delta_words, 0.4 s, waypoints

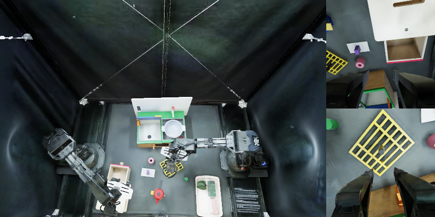R 81 1134 211, -5 98 -18, -96 1 28, 31. L -183 1025 78, 9 94 33, -97 0 26, 38. Camera 1239, 2 90 44, 100 -2 0

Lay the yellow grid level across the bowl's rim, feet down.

R left 5 down 56 near 24 ccw 2 open 1 L right 0 close 1
